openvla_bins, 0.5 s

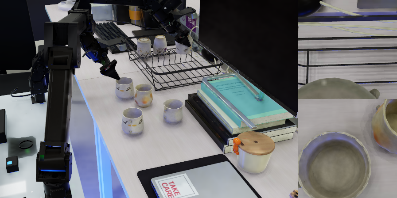R -126 -97 1302, 54 63 56, 32 46 -83, 87. L 145 -237 1492, 61 56 56, 32 47 -82, 72. Camera 674, 0 -87 -50

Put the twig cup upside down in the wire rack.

149 154 150 128 128 128 255 143 160 153 128 128 128 134
